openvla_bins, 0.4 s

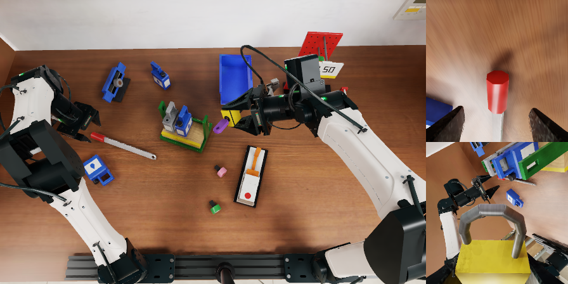R 44 -66 622, -89 8 45, 33 78 53, 44. L -383 -32 816, 17 42 89, 36 -87 34, 56. Camera 790, -1 -37 -93

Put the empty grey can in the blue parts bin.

128 128 128 128 128 128 84 181 120 102 188 130 202 142
